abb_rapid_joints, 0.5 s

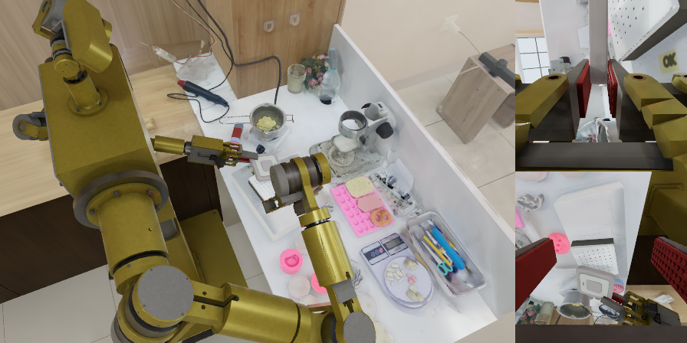R joints -31 65 -161 119 68 -89 -3, 371 -168 218, 0 31 -95, -100 0 0, 82. L joints -40 -103 151 -113 98 31 37, 359 56 146, 89 -32 -31, -29 12 -95, 14. Camera 103 -609 1178, 21 50 -84, 92 -38 0
T_ROB_R: MoveAbsJ [-31.3,65.3,-160.7,119.3,68.1,-89.1,-3.5], vmax, fine, tool0;
T_ROB_R: g_MoveTo 82.4;
T_ROB_L: MoveAbsJ [-39.6,-102.8,150.9,-113.1,98.3,30.5,36.6], vmax, fine, tool0;
T_ROB_L: g_MoveTo 13.7;

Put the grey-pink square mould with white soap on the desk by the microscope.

T_ROB_R: g_MoveTo 82.6;
T_ROB_L: MoveAbsJ [-41.1,-101.4,152.8,-113.8,96.8,33.4,36.8], vmax, fine, tool0;
T_ROB_L: g_MoveTo 6.3;
